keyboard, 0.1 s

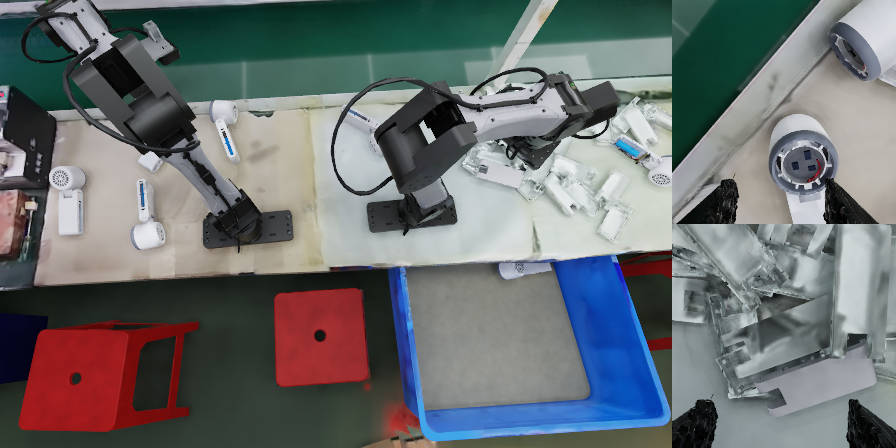R 374 741 383, 14 95 29, 76 8 -64, 64. L -386 734 511, 18 97 17, 71 -1 -70, 43. Camera 859, 0 96 28, 100 0 0

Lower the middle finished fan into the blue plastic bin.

R> a9 r1 w11 q1 L> a10 s11 q2
